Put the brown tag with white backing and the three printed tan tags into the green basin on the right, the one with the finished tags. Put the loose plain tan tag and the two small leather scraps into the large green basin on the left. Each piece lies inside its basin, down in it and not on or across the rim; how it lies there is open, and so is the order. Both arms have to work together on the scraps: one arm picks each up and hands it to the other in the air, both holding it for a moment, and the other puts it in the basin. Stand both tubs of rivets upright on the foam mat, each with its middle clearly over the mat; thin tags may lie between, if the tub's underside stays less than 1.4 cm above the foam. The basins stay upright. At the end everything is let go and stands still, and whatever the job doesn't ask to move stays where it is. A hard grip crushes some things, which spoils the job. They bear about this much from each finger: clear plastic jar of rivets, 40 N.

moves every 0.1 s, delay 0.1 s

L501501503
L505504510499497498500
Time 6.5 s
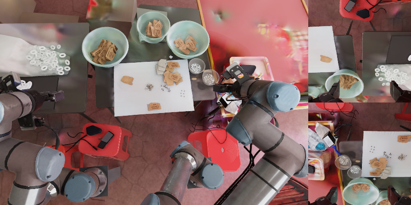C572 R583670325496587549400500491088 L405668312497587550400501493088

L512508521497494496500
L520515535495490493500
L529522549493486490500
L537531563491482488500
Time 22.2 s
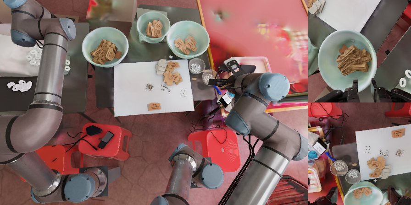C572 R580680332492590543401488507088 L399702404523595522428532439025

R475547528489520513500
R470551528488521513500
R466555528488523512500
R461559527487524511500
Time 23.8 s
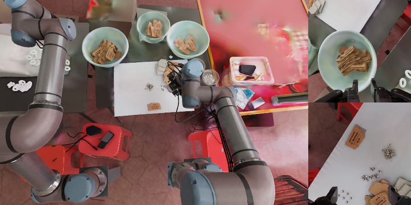C572 R535740345490599511446485583088 L399702404523595522428532439025

R447564477491524497500
R451561475492522496500
R455557474493521496500
R459552473494519496500
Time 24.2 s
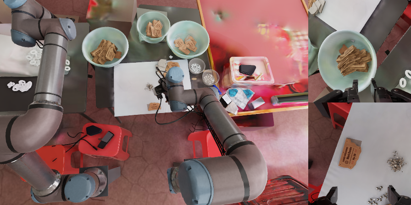C572 R522755340494600505463493593088 L399702404523595522428532439025

R464548474495518496500
R468542475496516496500
R473537477497514496500
R478531480497511497500
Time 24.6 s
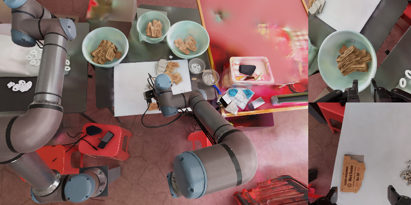C572 R514766334497600501477498597088 L399702404523595522428532439025

R483524483498509497500
R488517488499506498500
R493511492499504499500
R496506495
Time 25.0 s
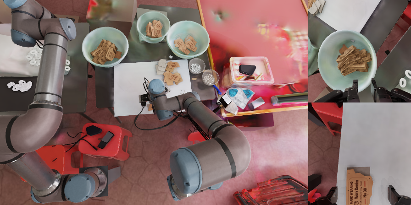C572 R510772330500600500484500599088 L399702404523595522428532439025

R498504497
R499502498
hold
hold
